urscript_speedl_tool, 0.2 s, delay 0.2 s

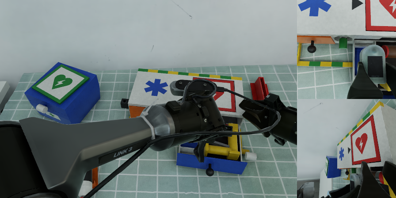R 206 449 359, -57 34 75, 41 91 -11, 27. L 82 480 328, 9 86 50, 98 0 -18, 35. Camera 557, -3 75 66, 100 4 0

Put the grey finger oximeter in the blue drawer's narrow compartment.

speedl(in_tool([0.002, 0.002, 0.000, 0.01, -0.01, 0.00]), a=5) # right
rq_move(188) # right
speedl(in_tool([0.000, 0.000, 0.000, 0.00, 0.00, 0.00]), a=5) # left
rq_move(255) # left
